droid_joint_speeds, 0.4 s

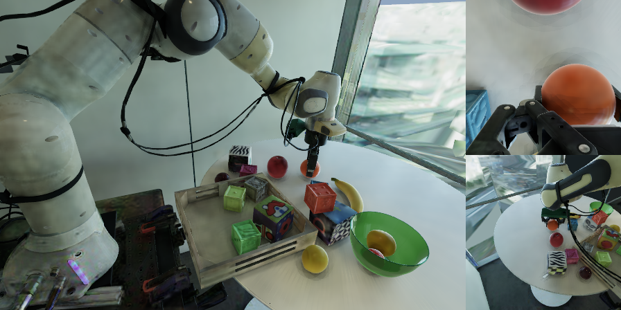R joints 19 50 -14 -81 13 129 43, 723 108 32, 1 -1 -100, 64 77 0, 67. Camera 188 -454 480, 33 82 -48, 93 -36 2

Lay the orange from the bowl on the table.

[0.00, 0.00, 0.00, 0.00, 0.00, 0.00, 0.00, 0.69]
